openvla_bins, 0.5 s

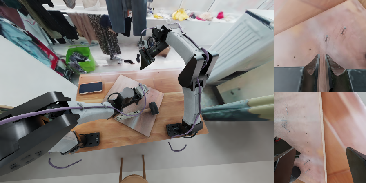R 44 -177 554, -73 39 56, 38 -45 81, 87. L 39 24 556, 74 -33 59, 57 77 -28, 9. Camera 565, 5 -39 -92

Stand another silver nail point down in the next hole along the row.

128 128 128 128 128 128 255 102 131 125 88 71 132 24
